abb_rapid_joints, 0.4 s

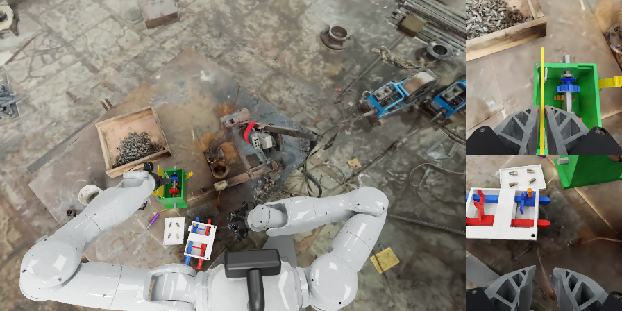R joints -16 -44 -14 -137 84 44 -25, 227 42 141, 13 53 -84, 97 -23 0, 20. L joints 110 33 -88 -117 -135 25 25, 410 347 197, 40 1 -91, 0 -100 -1, 3. Camera 51 39 1213, 41 -2 -91, -5 -100 -1
T_ROB_R: MoveAbsJ [-15.8,-44.2,-13.9,-137.4,84.1,44.5,-25.1], vmax, fine, tool0;
T_ROB_R: g_MoveTo 20.3;
T_ROB_L: MoveAbsJ [110.4,32.5,-87.5,-116.8,-135.3,24.8,24.7], vmax, fine, tool0;
T_ROB_L: g_MoveTo 2.9;

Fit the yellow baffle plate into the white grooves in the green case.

T_ROB_R: g_MoveTo 20.4;
T_ROB_L: MoveAbsJ [111.7,32.1,-87.7,-116.6,-134.6,24.0,24.5], vmax, fine, tool0;
T_ROB_L: g_MoveTo 0.0;
